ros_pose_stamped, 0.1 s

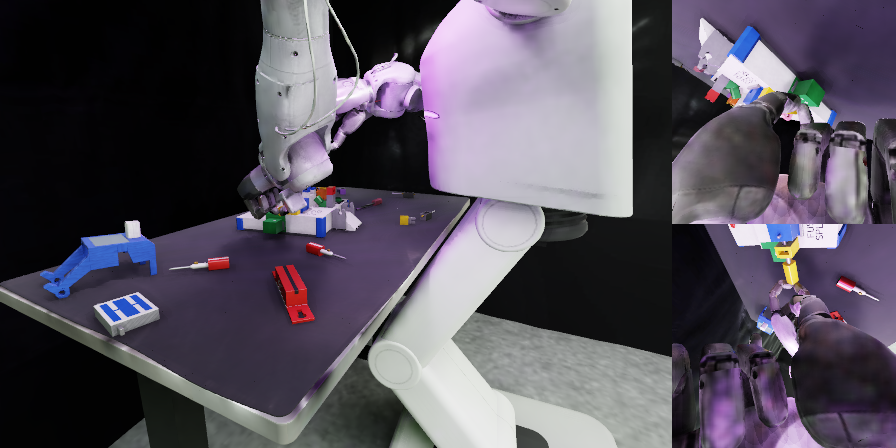R 392 108 224, 53 23 -81, -56 -62 -55, 53, tips -44 -63 202, -42 -126 201, -18 -75 99, 1 -78 90, 19 -87 80. L 434 190 72, 15 -51 -84, 97 25 2, 2, tips -37 90 190, -37 99 190, -17 75 101, 3 76 93, 21 82 84. Camera -30 775 243, 47 -85 -26, -88 -48 0
right_pose: {position: {x: 0.3924, y: 0.1075, z: 0.2239}, orientation: {x: -0.875, y: 0.376, z: -0.209, w: 0.223}}
right_gripper: {position: 0.0535}
right_thumb: {thumb_x: -0.0442, thumb_y: -0.0633, thumb_z: 0.2022}
right_index: {index_x: -0.0418, index_y: -0.1260, index_z: 0.2010}
right_middle: {middle_x: -0.0175, middle_y: -0.0746, middle_z: 0.0989}
right_ring: {ring_x: 0.0011, ring_y: -0.0783, ring_z: 0.0905}
right_little: {little_x: 0.0194, little_y: -0.0866, little_z: 0.0800}
left_pose: {position: {x: 0.4338, y: 0.1896, z: 0.0718}, orientation: {x: 0.591, y: 0.757, z: -0.164, w: 0.226}}
left_gripper: {position: 0.0019}
left_thumb: {thumb_x: -0.0367, thumb_y: 0.0904, thumb_z: 0.1898}
left_index: {index_x: -0.0369, index_y: 0.0988, index_z: 0.1897}
left_middle: {middle_x: -0.0166, middle_y: 0.0748, middle_z: 0.1008}
left_ring: {ring_x: 0.0027, ring_y: 0.0758, ring_z: 0.0927}
left_little: {little_x: 0.0206, little_y: 0.0825, little_z: 0.0842}

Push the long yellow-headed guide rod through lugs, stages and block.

right_pose: {position: {x: 0.3924, y: 0.1075, z: 0.2238}, orientation: {x: -0.875, y: 0.376, z: -0.209, w: 0.224}}
right_gripper: {position: 0.0554}
right_thumb: {thumb_x: -0.0441, thumb_y: -0.0636, thumb_z: 0.2022}
right_index: {index_x: -0.0414, index_y: -0.1251, index_z: 0.2009}
left_pose: {position: {x: 0.4345, y: 0.1864, z: 0.0720}, orientation: {x: 0.591, y: 0.757, z: -0.164, w: 0.226}}
left_gripper: {position: 0.0036}
left_thumb: {thumb_x: -0.0366, thumb_y: 0.0907, thumb_z: 0.1896}
left_ring: {ring_x: 0.0028, ring_y: 0.0757, ring_z: 0.0928}
